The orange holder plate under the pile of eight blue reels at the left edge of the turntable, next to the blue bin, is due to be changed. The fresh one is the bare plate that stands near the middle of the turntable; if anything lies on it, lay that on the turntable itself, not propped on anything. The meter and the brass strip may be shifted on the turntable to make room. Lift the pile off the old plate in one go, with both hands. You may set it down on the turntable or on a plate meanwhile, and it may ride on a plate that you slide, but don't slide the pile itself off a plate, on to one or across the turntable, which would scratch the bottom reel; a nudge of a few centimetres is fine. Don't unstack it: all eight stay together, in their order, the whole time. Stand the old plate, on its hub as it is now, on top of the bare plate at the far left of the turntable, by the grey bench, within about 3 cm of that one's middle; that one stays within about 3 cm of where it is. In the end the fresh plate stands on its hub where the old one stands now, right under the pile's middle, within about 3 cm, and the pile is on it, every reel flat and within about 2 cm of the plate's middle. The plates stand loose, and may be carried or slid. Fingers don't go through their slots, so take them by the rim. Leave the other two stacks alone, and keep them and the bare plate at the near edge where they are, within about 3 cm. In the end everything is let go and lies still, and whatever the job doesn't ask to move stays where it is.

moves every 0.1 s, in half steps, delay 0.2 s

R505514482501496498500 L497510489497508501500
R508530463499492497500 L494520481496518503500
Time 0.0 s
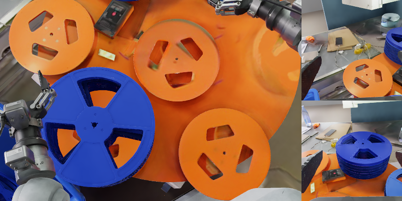C577 R540704369431528567571506570101e641719249 L425709312468527591595504532101e441717156

R515556436497488494500e556450444 L480540460491530504500e437374409
R521572416497484492500e565436428 L474556446487540504500e434342402
R525590400497480489500 L462566435484544510500
R528594395496480491500 L461570432485544508500
R528592395496480491500 L457572430485544508500
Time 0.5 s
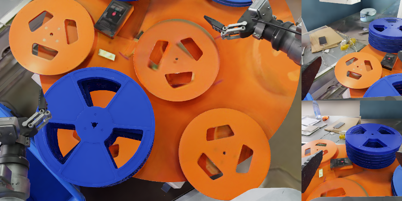C577 R543715355425530559563503577101e649711238 L426716305495531595600507503101e431696142

R529592396496480491500 L456570432485546508500
R530592399496480491500 L455568434485546508500
R532594399496480491500 L455566434486546506500
R521598398496480491500 L459572436486546506500
R512602400495478488500 L460574439485546508500
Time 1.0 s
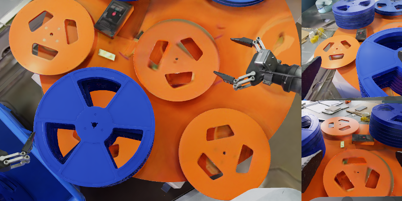C577 R549737328418537543546500589101e655700221 L422731289535542584590511457101e423676139

R485602408493472487500 L466582448487546507500
R461602419494468486500 L471586460491546504500
R430594439496464487500 L483604476491540504500
R410588453495462488500 L490616488492534503500
R398578471498462487500 L504622500493526501500e495548597
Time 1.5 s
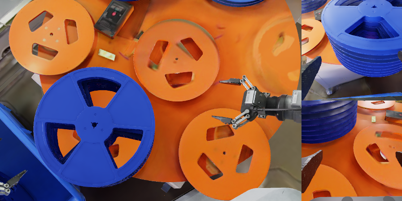C577 R546762305415548521523499597101e656698223 L418754273564554554560508421101e418688156

R390576481498464487500 L511622510495518502500e489522591
R400560488498470490500 L511608506495514502500
R413550493497474492500 L511594506493512501500
R437538494498482495500 L505566503496508500500
R455526499500488496500 L504546502497506501500
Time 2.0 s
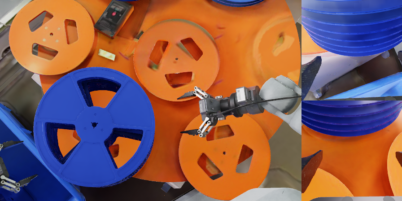C577 R524780298418557495494501600101e648712246 L420781273573557538543506410101e417700177

R480516499499494497500 L498524499
R492504503 L500508500
hold
hold
hold
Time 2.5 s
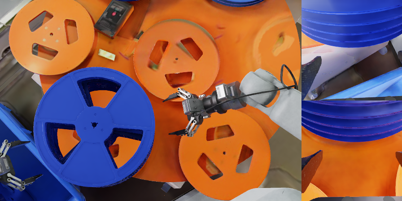C577 R514786298421560486485502599101e639719254 L422791273574558533538504408101e417701186

R487510495 L510512503
R475522492 L523524508
R459536488 L541540512
R452546488 L552548513
R455540488 L548542512e504506513
R463532492 L540532510e501500512
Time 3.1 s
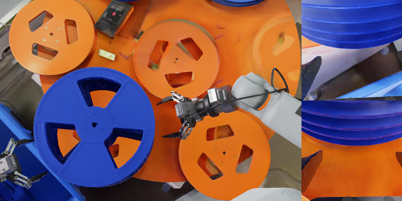C577 R508791296421559486484502599101e635723254 L426796276574559534539504408101e418703187

R472524497 L529526506
R474522498 L526520511
R483504498 L520504510
R488484498499500502500 L512490506501500498500
R489468499500498504500 L507476508504500497500
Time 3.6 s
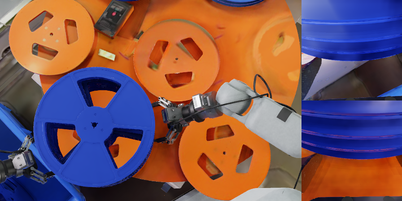C577 R500798293421560486484503599101e628728254 L434803279574558533538504408101e419705189

R486454497501498507500 L510466514
R488438496501498507500 L514448516506502497500e482472486
R491424495501498507500 L518434521506502497500e478464482
R512434490503500508500 L540444519505506498500
R533450484503502508500 L561456516506508497500
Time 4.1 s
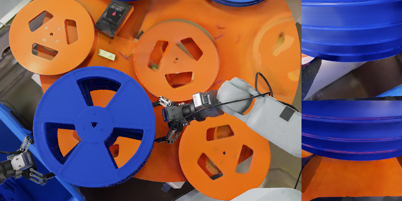C577 R501793293421560486485504599101e630726254 L434798277574559533539503408101e417701186

R559470474500506504500 L587470511506510497500
R567474472500506504500 L597480508505510496500
R575478469502506505500 L608482504505512496500
R581478470502508505500 L614482505505512496500
R587480467500508504500 L620480504505512494500
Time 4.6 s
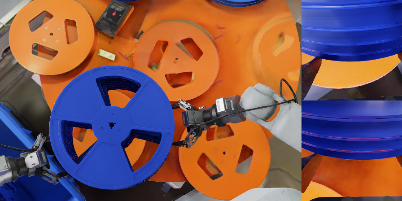C577 R516788290421560490490503599101e643717247 L448793277575559529534503406101e415698180

R586480468502506505500 L622480505505512494500
R586480468502506505500 L620480504505512496500
R585482470500508504500 L622480505505514496500
R585484470501508503500 L624478504505514494500
R585484470501508503500 L625478502504512493500
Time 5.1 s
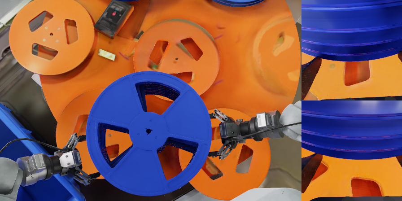C577 R541788283420559497498503600101e658699235 L472793276577560523526503404101e417699179

R585484470500508504500 L626476500504512493500
R586486473502508505500 L628474501506512492500
R588490474501508503500 L630472502506514492500
R589490472501508503500 L631474500505514491500
R585490475501508503500 L626472500505512491500
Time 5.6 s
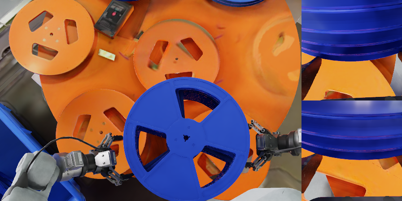C577 R566787276419559503506503600101e664682225 L496794275578560517518503402101e419704181

R581492475501508503500 L624472497505512491500
R567492479501506503500 L609472498505510491500
R557492482501504503500 L599474500504510493500
R538504488503502504500e491508470 L580488501504508493500
R527516492503502504500e484526469 L571498503505508491500
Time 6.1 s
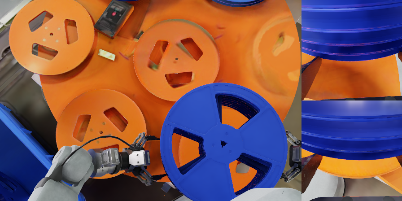C577 R588788269420560509514503599101e665673217 L519794273580560511511503401101e424710187

R504524500 L550512504502504492500
R490528506 L535518502502502492500
R486520506 L520516501503502495500
R490512502503500504500e484532483 L516510499502502496500
R496510503502500501500e483526476 L510510498501500498500
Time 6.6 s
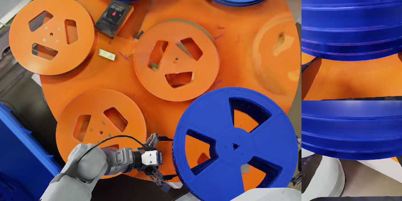C577 R595795267421560511516503599101e663677213 L526799273580559509508504400101e428715190

R500510504 L500518496
R513496505 L486506493
R523486499 L475492496
R543470495e501476480 L460470495
R555458495e500468475 L451452499
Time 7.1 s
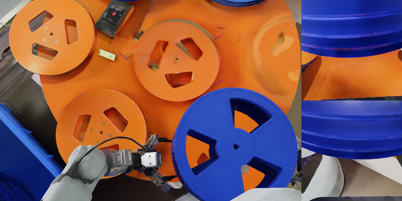C577 R596797267420559511516502599101e661681211 L525802272581558508508504400101e428715190

R553456498 L450450501
R545456496 L459450501
R524474497e499482484 L478470502
R507492499e494500486 L494488503
R498498504 L502496501
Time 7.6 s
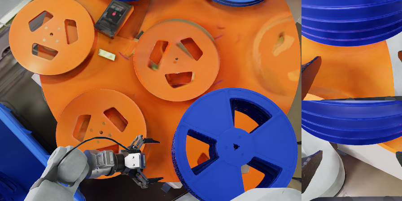C577 R607787266420559511516503599101e662674207 L515793271581558509508504400101e423709186

R498498504
hold
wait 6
R509490521501496494500 L496496495506498505460
R519482541502492488500 L489490490513494509460
R531466579507484479500 L481482476527490514460
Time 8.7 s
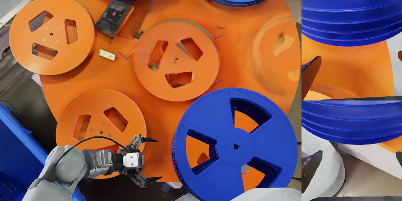C577 R608787266421560511515502599101e662674207 L514791272581558510508505400096e422707184

R540456600508478472500e522480550 L475476469536490517461
R538450621509474469500e522484566 L477468458539490516473
R534450630510474467500 L476464460543488518485
R503456632511470465500 L476466456542486519500
R480466629510470463500 L478466455541486517500
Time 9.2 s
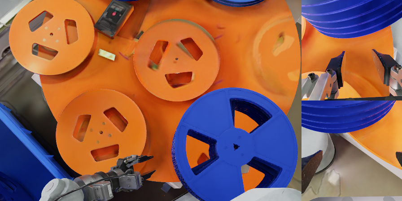C577 R617778289435576502499496600101e666669220 L505786269569563536515536408036e417695167

R442476621509470466500 L472474454541488517500
R419486616509472469500 L464482452540488519500
R406498607509472471500 L452494453539486520500
R404508597508476472500 L444504455540486519500
R405516595506478476500 L428520456537486519500
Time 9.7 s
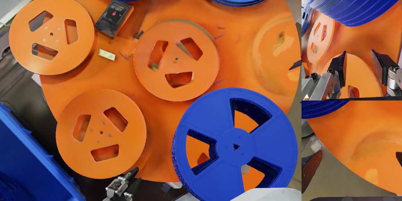C577 R607772321463593497473493596101e667662255 L494775262550552569515574434034e416677151

R411522593503482477500 L415532456536484521500
R417530594502484479500 L405538457539484520500
R418536593503486481500 L402544458539486520500
R421540594503488481500 L399548461537486524500
R417538599505490482500e344498604 L402546463537486524500
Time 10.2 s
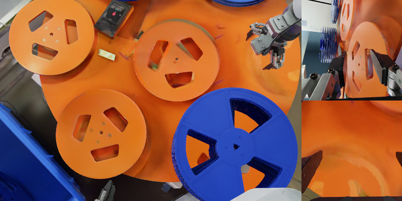C577 R581776346483598496455495589101e644649300 L473775255532526591507595471034e419679147

R426532590506492485500e358508577 L431562477526490516500
R443528579505492487500 L456580493515494510500
R464522556501494489500 L480564503506498505500
R471516543502496492500 L490548506e529542504
R488508523 L494522503e517520498
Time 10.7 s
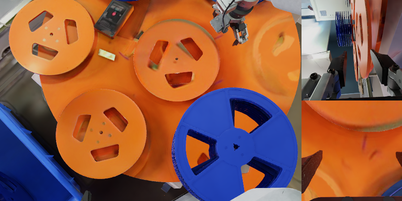C577 R561784367495600498447499585101e612650321 L456786250521505598496600495034e427698148

R496504507 L496510498
R504502500 L500504496
L502504496
L502504496
L502502496
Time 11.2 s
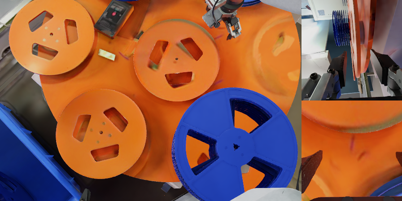C577 R559785371498600499446500584101e605652323 L455790251521505598495600496034e430702149

L502502496
L502502496
L502502496
L502502496
L502502496
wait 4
L504500518502500501500
L507502538504500500500
L510500559
L510500568
L510498568
L512496567
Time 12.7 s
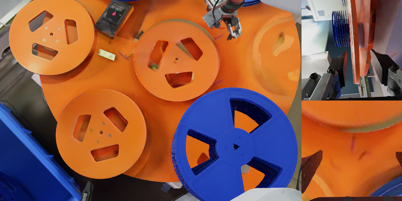C577 R559785371498600499446500584101e605652323 L457792256521504598495600497034e431705151

L510496555
L509494543
L504496522
L502496510
L500498504
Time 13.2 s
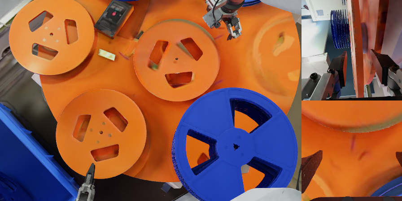C577 R559785371498600499446500584101e605652323 L459792270521504598495600497034e432709156

L500498504
L500498504
hold
hold
L502498501500500500466
L500498500500500500466
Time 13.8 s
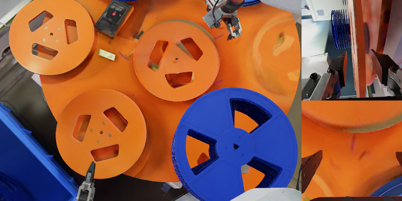C577 R559785371498600499446500584101e605652323 L459792271521504598495600497034e432710156

L500498500500500500478
L498506499497500501493
L499506497497500501493
L497506496498500499493
L498482499503500499493
L499458502507498499493
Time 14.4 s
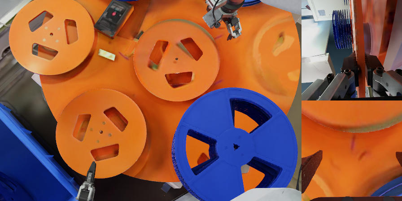C577 R559785371498600499446500584101e605652323 L460791271521503598495600498008e432709156

L500442504513498498493
L503434511515500497493
L503456508510500498493
L500476504
L501486503
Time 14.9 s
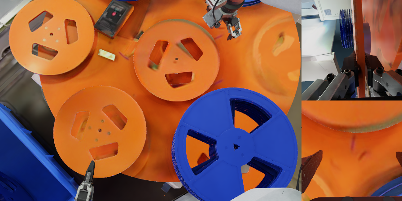C577 R559785371498600499446500584101e605652323 L460784271521499598496600502008e430707154

L499488502
L499488502
L499488502
L499488502
L501488503
L501490503
L499492502
L499494502
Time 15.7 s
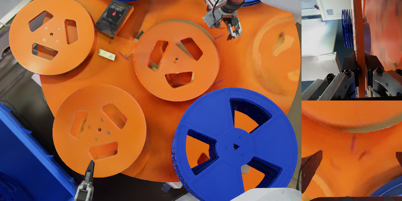C577 R559785371498600499446500584101e605652323 L460781271521497598496600504008e430706154

L499494502
L499494502
L499494502
L499494502
L499496502
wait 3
L491492522501498498493
L481486544501494498493
L466472584500490500493
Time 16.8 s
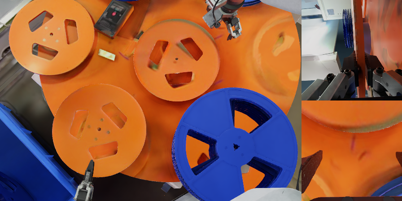C577 R559785371498600499446500584101e605652323 L460781272521497598496600504008e430706154

L457464604502488501493
L451462616504488502493
L450468618502488501493
L450480618502488501493
L447488619502488501493
